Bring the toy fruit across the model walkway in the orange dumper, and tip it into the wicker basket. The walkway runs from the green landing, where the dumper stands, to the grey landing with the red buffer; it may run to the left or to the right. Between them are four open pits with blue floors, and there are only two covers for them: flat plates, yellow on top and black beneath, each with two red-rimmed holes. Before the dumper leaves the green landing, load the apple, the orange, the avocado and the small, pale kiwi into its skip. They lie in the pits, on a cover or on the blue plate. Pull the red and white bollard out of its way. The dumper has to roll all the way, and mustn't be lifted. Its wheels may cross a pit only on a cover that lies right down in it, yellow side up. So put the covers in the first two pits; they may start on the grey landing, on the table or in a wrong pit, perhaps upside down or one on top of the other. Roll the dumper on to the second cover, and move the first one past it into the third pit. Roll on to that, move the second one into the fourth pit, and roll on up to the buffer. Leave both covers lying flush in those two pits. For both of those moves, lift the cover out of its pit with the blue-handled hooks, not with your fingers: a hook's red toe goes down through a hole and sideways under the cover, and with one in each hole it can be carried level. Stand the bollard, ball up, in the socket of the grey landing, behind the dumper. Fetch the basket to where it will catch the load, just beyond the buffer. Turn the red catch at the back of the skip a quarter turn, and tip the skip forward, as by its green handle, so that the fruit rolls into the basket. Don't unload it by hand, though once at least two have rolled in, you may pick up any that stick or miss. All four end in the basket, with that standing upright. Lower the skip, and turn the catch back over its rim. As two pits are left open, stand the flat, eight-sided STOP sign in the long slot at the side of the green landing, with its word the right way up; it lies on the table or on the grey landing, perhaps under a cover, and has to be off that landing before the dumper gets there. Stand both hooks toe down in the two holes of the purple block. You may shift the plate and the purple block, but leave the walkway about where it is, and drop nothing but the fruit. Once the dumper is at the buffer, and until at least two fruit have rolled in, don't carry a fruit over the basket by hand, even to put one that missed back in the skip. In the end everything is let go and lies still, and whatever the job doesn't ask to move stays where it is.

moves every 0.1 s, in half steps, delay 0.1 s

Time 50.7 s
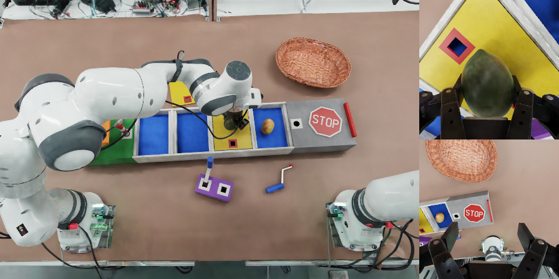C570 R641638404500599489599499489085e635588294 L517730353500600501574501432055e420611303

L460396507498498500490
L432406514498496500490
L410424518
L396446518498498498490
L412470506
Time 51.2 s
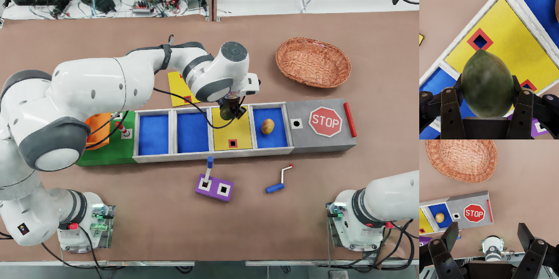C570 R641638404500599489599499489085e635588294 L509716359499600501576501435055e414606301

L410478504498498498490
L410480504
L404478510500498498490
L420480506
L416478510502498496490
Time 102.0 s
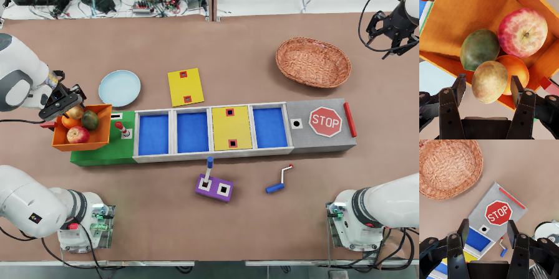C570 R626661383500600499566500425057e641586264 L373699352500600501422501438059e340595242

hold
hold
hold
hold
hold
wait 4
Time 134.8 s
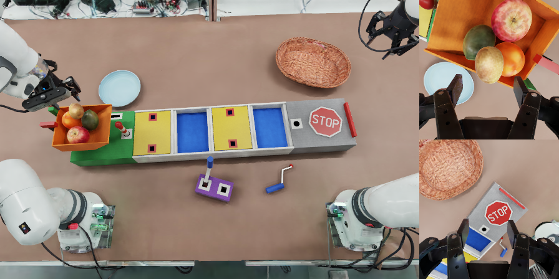C570 R627661383500600499566500425057e641586264 L372689354500600500412500452066e320605247

L502504496
L502504496
L502504496
L502504496
L502504496
L502502498
L502514498
L502528500
L500540500
L500548500
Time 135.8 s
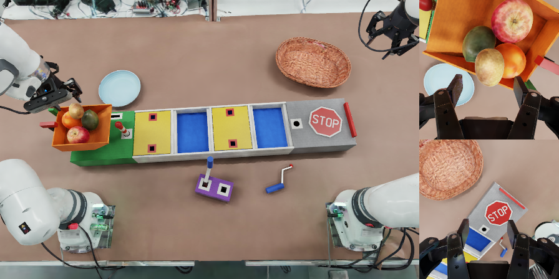C570 R627661383500600499566500425057e641586264 L372692354500600500412501453066e320606247

L498546500
L496542502
L496536502
L494524504
L494522506498494504500
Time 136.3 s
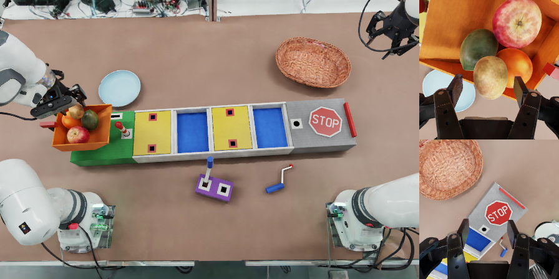C570 R627661383500600499566500425057e641586264 L373699353502600501411503454066e319606248

L492522506498494504500
L490524508498494506500
L490528506498494506500
L490526508498494506500
L490522508496494506500
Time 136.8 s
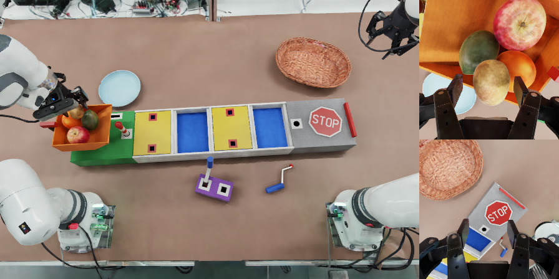C570 R627661383500600499566500425057e641586264 L373701353503600502411504454066e318607248

L488518508496494508500
L486514508496494508500
L488512510496494508500
L488512510496494508500
L488512510496494508500
L488512510496494508500
L488512510496494508500
L488510510496494508500
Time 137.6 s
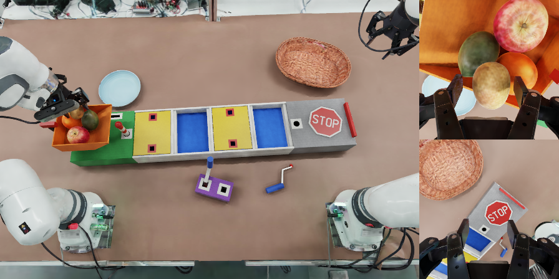C570 R627661383500600499566500425057e641586264 L373703353503600501411504454066e319606248

L488508508498494508500
L490504506498494506500
L494500504498496504500
L494498502
L496498502
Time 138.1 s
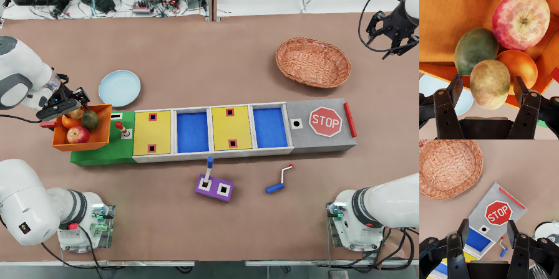C570 R627661383500600499566500425057e641586264 L372704354501600500412501453066e321604250

L496498500
L496498500
L496498500
hold
L496498500
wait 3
L498500498498498502460
L500498498498498500460
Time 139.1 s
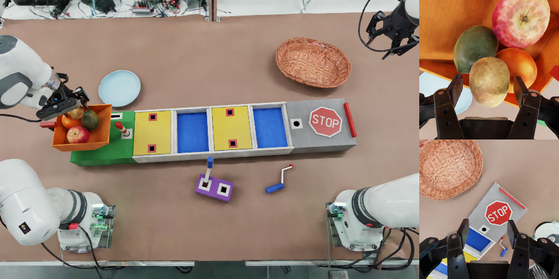C570 R627661383500600499566500425057e641586264 L372704354500600500412500452065e321604250

L502498496500500500460
L502498496500500500460
L502498496500500500460
L502498496500500500460
L502498496500500500460
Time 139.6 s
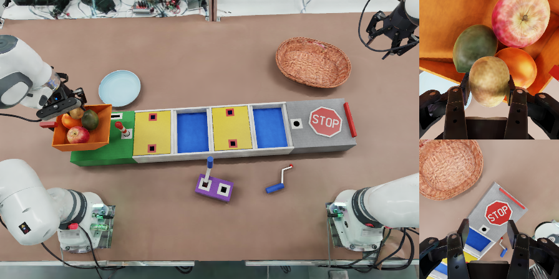C570 R627661383500600499566500425057e641586264 L372704354500600500413500451044e321603250

L502498496
L502498496
L502498496
L502500496
L502500496
L502500496
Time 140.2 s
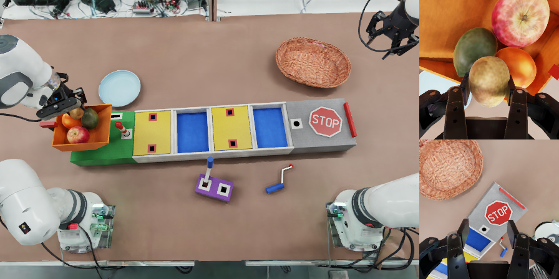C570 R627661383500600499566500425057e641586264 L372703354500600501413500452044e322603250

L502500496
L502500496
L502500496
L504500496
L504500496
L504500496
L504502496
L504502496
L504502496
L504500496
L504500498
L504482496
L506464494
L518458478
L533456465
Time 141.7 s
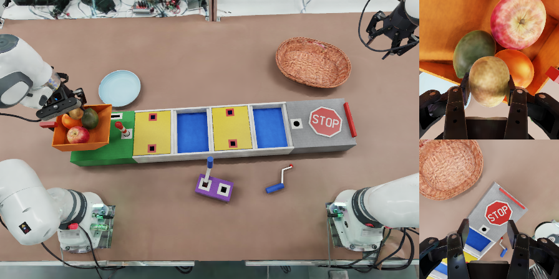C570 R627661383500600499566500425057e641586264 L372702353498600499413498451044e322603249

L547466447
L558478433502502494490
L562488423502502492490
L562494419504502492490
L547494439504500492490
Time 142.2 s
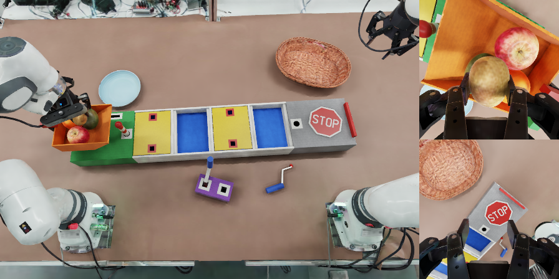C570 R626661383500600499566500425057e641586264 L381698343496600498413496452044e321605245

L541500447504500492490
L537506455504500490490
L531506463502502492490
L525514475504502492490
L518518484504502492490e468532495
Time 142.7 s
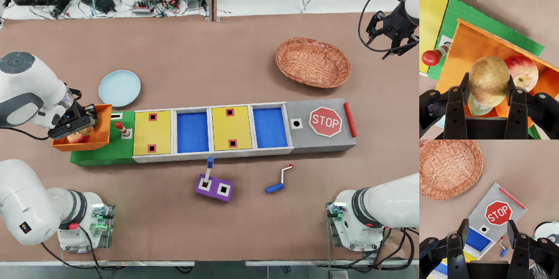C570 R626661383500600499566500425057e641586264 L386700335496600498413496451044e319609242

L516520492504502492490e470528499
L516516498504502490490
L514514504506502490490
L512514506506502492490
L512516508508504492490
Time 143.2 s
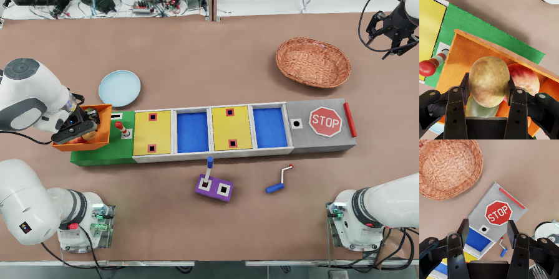C570 R626661383500600499566500425057e641586264 L387704333497600497413496451044e319609242

L512518508508504494490
L510520508506504494490
L510516508506502494490e470522511
L510510510506502494490e472522511
L512504510506502494490
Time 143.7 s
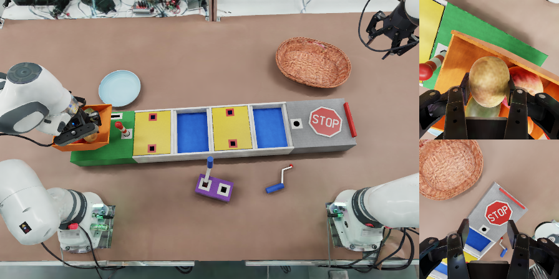C570 R626661383500600499566500425057e641586264 L386707333498600497413496450044e318609242

L514500510506504494514
L514500510506504494513
L514500510506504494513
L514500510506504494507
L514500508506504494500
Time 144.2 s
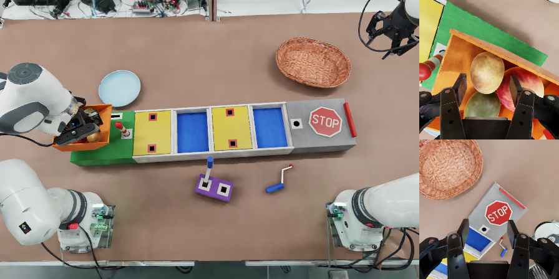C570 R626661383500600499566500425057e641586264 L386707333498600497413497450057e318609243

L514500508506504494500
L514500506504502494500
L512498504504502494500
L510498504504502494500
L508498504504502494500
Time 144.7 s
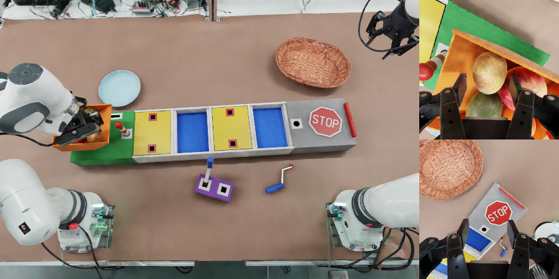C570 R626661383500600499566500425057e641586264 L387707334498600498413497451057e317610243

L508496504504502494500
L508496506506502494500
L508496506506502496500
L508496504506502496500
L508496504504502494500
L510496504504502494500
L510496504504502494500
L510496504504502494500
L510496504504502494500
L510496504504502494500
L508496502504502496500
L506498500
L504500498
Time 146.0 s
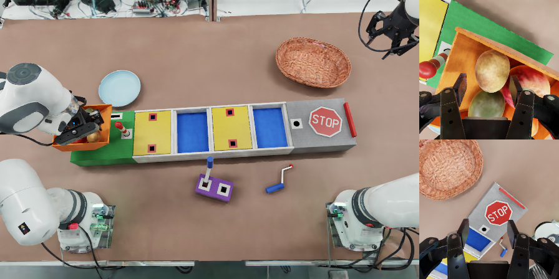C570 R626661383500600499566500425057e641586264 L388707334500600499413500451057e316611244

hold
hold
hold
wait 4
L500470500
L502442500
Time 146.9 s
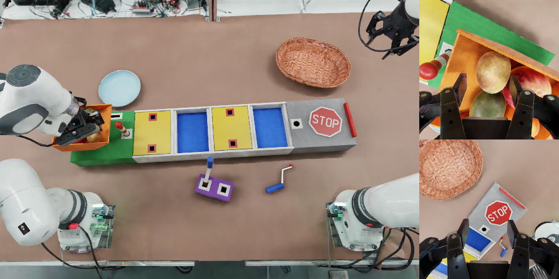C570 R626661383500600499566500425057e641586264 L388707334500600500413500452057e315612243

L510408502502494506500
L520380502502488510500
L538380505504478520500
L552392507505472528500
L568422512507466534500
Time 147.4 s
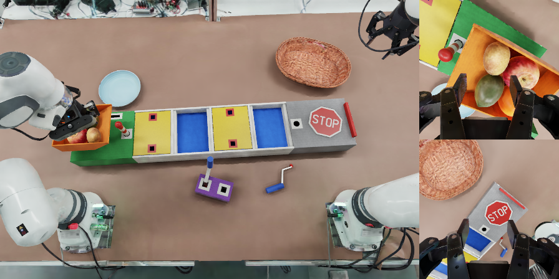C570 R626661383500600499566500425057e641586264 L391689336495600506418500443057e316611244

L578448516505464540500
L586480522503462544500
L591500524503462546500
L585530524505462546500
L580552520507462544500
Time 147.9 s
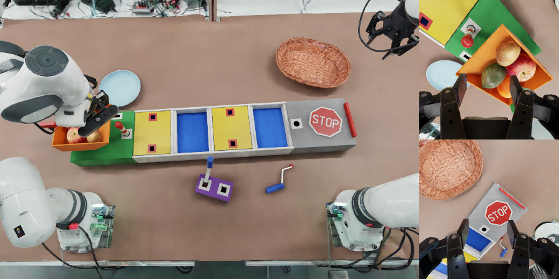C570 R626661383500600499566500425057e641586264 L402682338474596514435493424057e330598253

L566576515509464542500
L558592513511464540500
L548602515515466538500
L542600517517470536500
L534580517511480530500
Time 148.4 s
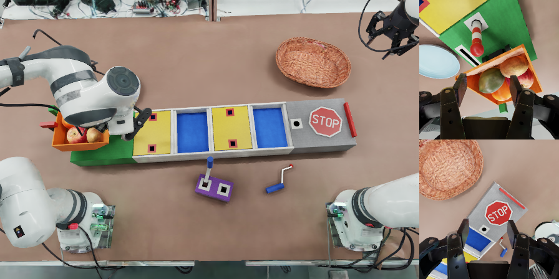C570 R626661383500600499566500425057e641586264 L410695339452586516458493410057e354587265

L532572517509482526500
L530566517509484524500
L528562515509486522500
L526560511508488520500
L522552506502492516500
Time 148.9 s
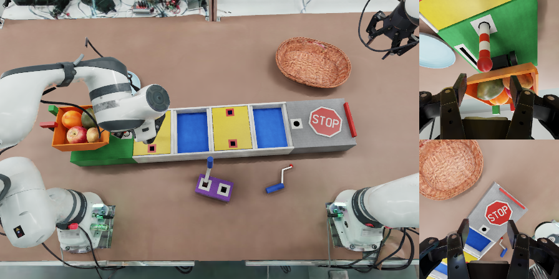C570 R626661383500600499566500425057e641586264 L413703341440578518470499405057e370585272

L520548504500494514500
L518544504500496514500
L518544504500496514500
L518544502500496514500
L518546500500496514500
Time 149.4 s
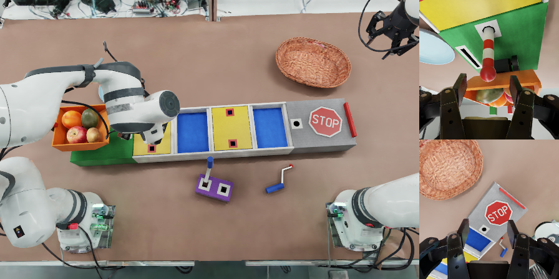C570 R626661383500600499566500425057e641586264 L414707342437575519474502403057e377585276

L516546500500496516500
L514542500498498514500
L512536498494500512500
L512530496494500510500
L510526496492500510500
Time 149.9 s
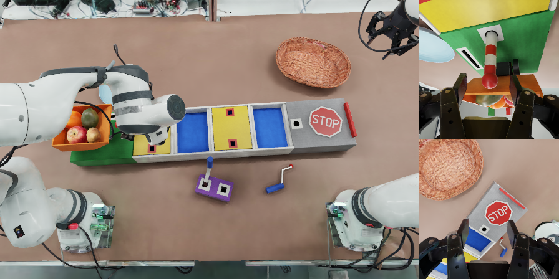C570 R626661383500600499566500425057e641586264 L415709343434573519476504403057e381586278

L510526496492500510500
L508526494492502510500
L508528494492502510500
L506528494492502510500
L506528494492502510500
L506528494492502510500
L506528494492502510500
L506528494492502510500
L506526494492500510500
L504522494492500508500
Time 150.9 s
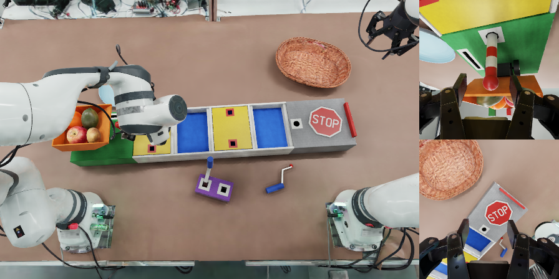C570 R626661383500600499566500425057e641586264 L416710343434572519476503403057e383586279

L500518494494500506500
L498512494494498504500
L496508494494498504500
L494506492
L494508492
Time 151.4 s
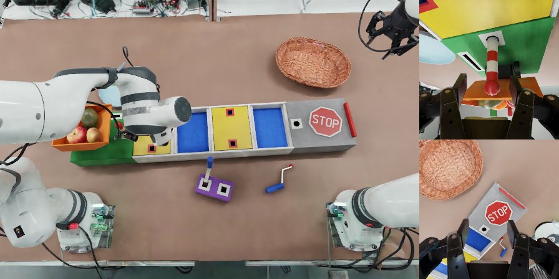C570 R626661383500600499566500425057e641586264 L417712343432571519476502403057e386587281

L494508492
L494510492
L494510492
L494510492
L496510492
L496510492
L496508492
L482520496
L468532497
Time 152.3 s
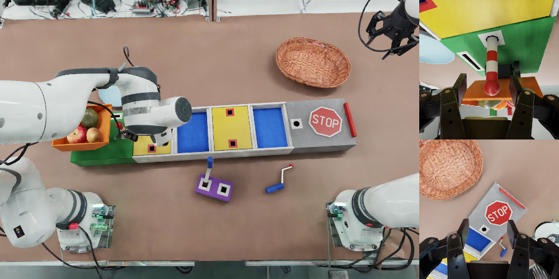C570 R626661383500600499566500425057e641586264 L417712343432571518476502403057e387587281

L466532497
L462540501
L462540505
L464540507
L470532505
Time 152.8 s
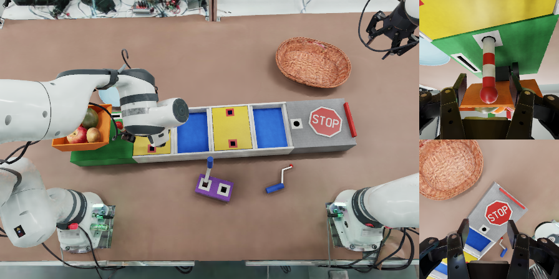C570 R626661383500600499566500425057e641586264 L412716343430570516477500403057e387588282

L474530503
L476528503
L476528505
L474528505
L474530505
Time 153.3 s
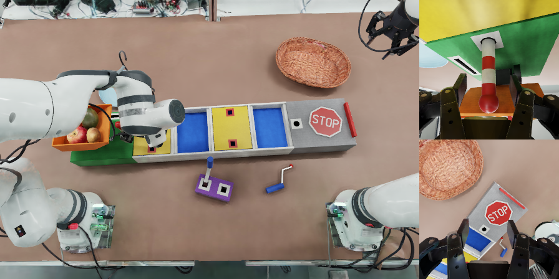C570 R626661383500600499566500425057e641586264 L409719344430570516476499403057e387588283

L474528503
L480524502
L484520502
L486518500
L488516502
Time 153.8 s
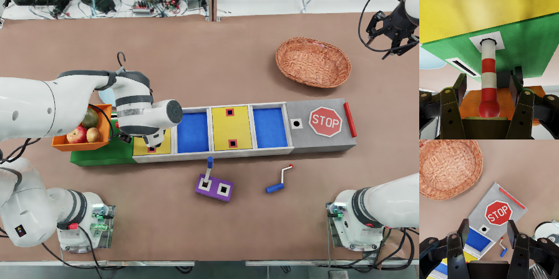C570 R626661383500600499566500425057e641586264 L408721344430570516476499403057e388588284

L488516500
L488516500
L488516500
L488516500
L488516500
L488512500
L492508500
L496502502
hold
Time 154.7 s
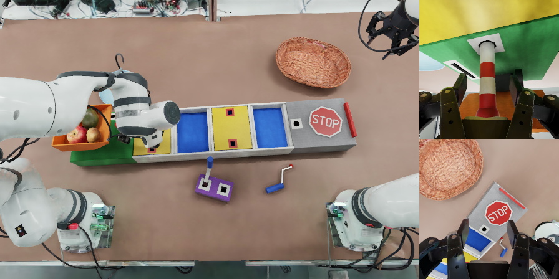C570 R626661383500600499566500425057e641586264 L406723344431571516476499403057e388588284

hold
L500500502502500498460
L500500502502500498460
L500500500500500498460
L498498500500500500462
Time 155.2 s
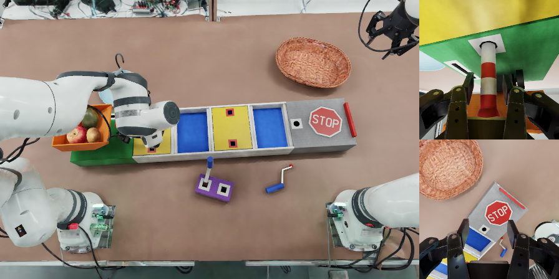C570 R626661383500600499566500425057e641586264 L406723344431571517476500403023e387588284

L500498500500500500477
L500498498500500500480
L500498498500500500480
L500498498500500500480
L500498498
L498498498
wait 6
L500478498
L500458498
L500438498
L500420498
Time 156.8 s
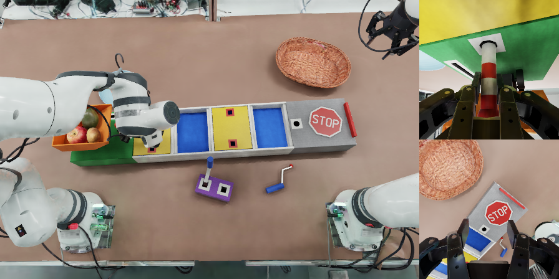C570 R626661383500600499566500425057e641586264 L406722345431571517477500403020e386588283

L500402498
L504390496
L532402507494512496490
L560418517490522492490
L566440517490522494490
